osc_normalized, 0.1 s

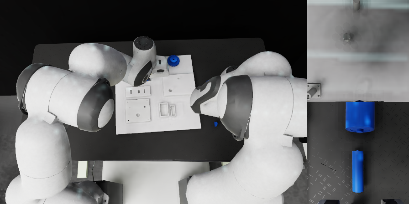R 370 -321 59, -1 0 -100, 6 -100 0, 34. L 510 -18 56, -1 0 -100, 3 -100 0, 11. Camera 15 -39 1057, 35 0 -94, -4 -100 -1

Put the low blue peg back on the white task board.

[0.000, 0.000, 0.000, 0.000, 0.000, 0.000, 0.12, -0.001, -0.002, -0.003, 0.003, 0.001, 0.000, 1.00]
